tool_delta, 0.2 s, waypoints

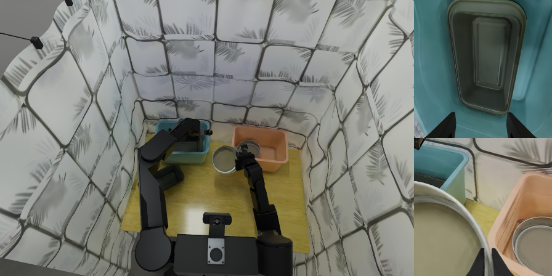R 178 1112 638, -32 47 83, 94 1 35, 6. L -74 1152 773, -18 94 31, 1 31 -95, 42. Camera 1378, 1 83 55, 100 -2 0

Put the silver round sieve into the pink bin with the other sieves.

R510539510492499503494 L500500500500500500501
